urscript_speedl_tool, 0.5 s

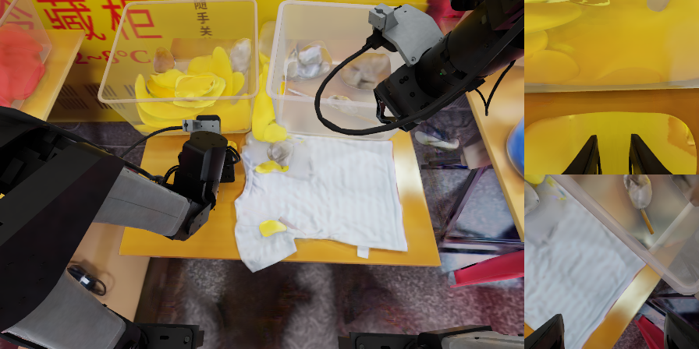R 193 331 282, -5 94 35, 81 -17 56, 64. L -117 540 335, -4 55 83, 100 1 4, 21. Camera 551, -2 89 45, 100 2 0

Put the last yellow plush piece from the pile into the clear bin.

speedl(in_tool([0.000, 0.000, 0.000, 0.00, 0.00, 0.00]), a=5) # right
rq_move(87) # right
speedl(in_tool([-0.010, 0.000, 0.004, 0.00, 0.01, 0.00]), a=5) # left
rq_move(202) # left
